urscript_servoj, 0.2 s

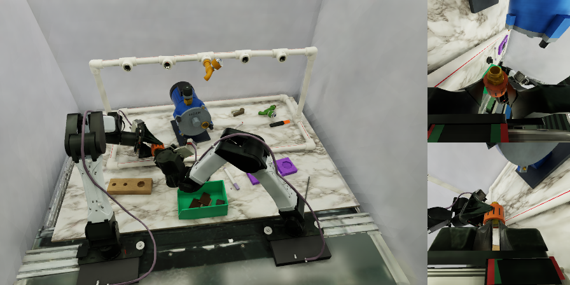R joints 66 126 68 47 58 62, 330 136 118, 98 14 -11, 0 -61 -79, 9. L joints 1 120 78 -39 69 -18, 367 153 113, 8 -93 -36, 15 -35 93, 52. Camera -425 22 886, 71 -9 -70, -12 -99 0
servoj([1.1494, 2.2038, 1.1806, 0.8271, 1.0081, 1.0892]) # right
rq_move(229) # right
servoj([0.0098, 2.0873, 1.3659, -0.6724, 1.2030, -0.3106]) # left
rq_move(102) # left

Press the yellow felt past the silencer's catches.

servoj([1.1270, 2.2433, 1.2185, 0.8305, 0.9771, 1.0740]) # right
rq_move(231) # right
servoj([0.0102, 2.0873, 1.3659, -0.6720, 1.2030, -0.3116]) # left
rq_move(224) # left
